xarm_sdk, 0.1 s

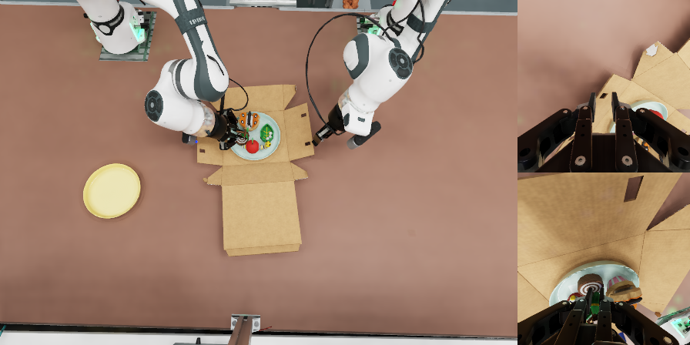R 409 -45 46, -21 51 -84, -96 7 28, 16. L 444 212 84, 10 -33 -94, 63 -70 32, 25. Camera 838 29 927, -32 -1 -95, -2 100 0
right.set_servo_cartesian([408.5, -45.0, 45.9, 161.2, 28.0, -103.1])
right.set_gripper_position(153)
left.set_servo_cartesian([444.0, 212.1, 84.3, 161.2, 7.9, 39.4])
left.set_gripper_position(237)

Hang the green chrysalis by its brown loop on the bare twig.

right.set_servo_cartesian([406.7, -59.7, 46.0, 171.2, 29.2, -96.0])
right.set_gripper_position(30)
left.set_servo_cartesian([422.3, 208.6, 86.7, 156.0, 11.5, 27.0])
left.set_gripper_position(243)
